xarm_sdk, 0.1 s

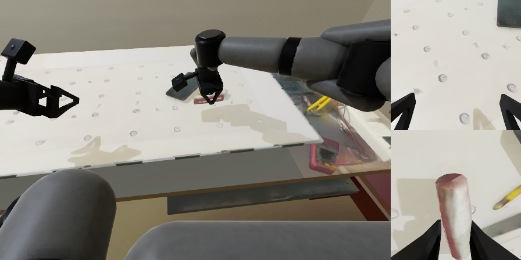R 582 10 159, 11 -14 -98, 98 17 9, 29. L 456 395 258, 76 -31 -57, -38 -92 0, 89. Base. Camera 63 60 544, 70 0 -72, 0 -100 0
right.set_servo_cartesian([581.6, 10.5, 158.9, 175.0, 8.8, 99.2])
right.set_gripper_position(273)
left.set_servo_cartesian([456.1, 395.4, 258.1, -179.8, -55.1, -22.5])
left.set_gripper_position(843)
base.move(0.0, 0.0, 0.0)

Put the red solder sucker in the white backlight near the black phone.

right.set_servo_cartesian([586.3, 32.1, 139.9, 175.3, 9.6, 101.1])
right.set_gripper_position(0)
left.set_servo_cartesian([456.2, 395.5, 258.2, -179.7, -55.1, -22.6])
left.set_gripper_position(842)
